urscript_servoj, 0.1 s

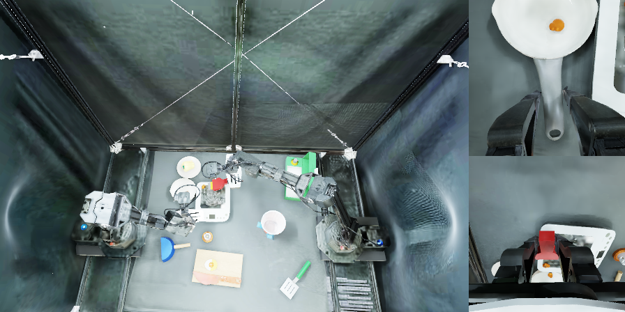R joints -28 33 -23 6 72 -36, 234 6 103, -3 13 -99, -99 -11 1, 22. L joints -2 9 41 38 59 -127, 104 209 37, 54 17 -83, 17 -98 -8, 23. Camera -206 16 1263, 43 -2 -90, 2 -100 3
servoj([-0.4960, 0.5824, -0.3936, 0.1052, 1.2619, -0.6290]) # right
rq_move(164) # right
servoj([-0.0321, 0.1514, 0.7166, 0.6679, 1.0355, -2.2123]) # left
rq_move(159) # left

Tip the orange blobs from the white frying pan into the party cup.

servoj([-0.4913, 0.5963, -0.4166, 0.1046, 1.2695, -0.6224]) # right
rq_move(255) # right
servoj([-0.0322, 0.1544, 0.7177, 0.6724, 1.0277, -2.2239]) # left
rq_move(255) # left
